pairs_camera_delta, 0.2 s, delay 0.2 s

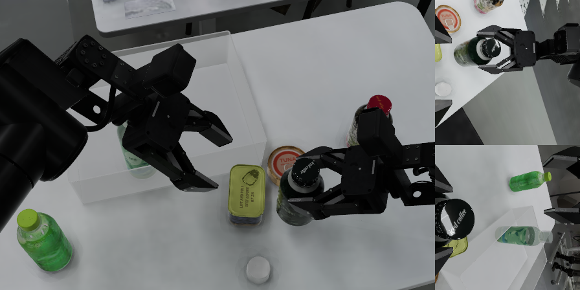R 122 57 797, -84 10 54, 23 -82 52, 65. L -3 23 710, 73 51 45, -27 82 -50, 65. Camera 867, 0 -52 -85

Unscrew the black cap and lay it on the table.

R: position x=-42 y=+1 z=-14 rotation rx=+1.1 ry=-9.4 rz=-14.6 grip=-14 | L: position x=+1 y=+0 z=+0 grip=+1
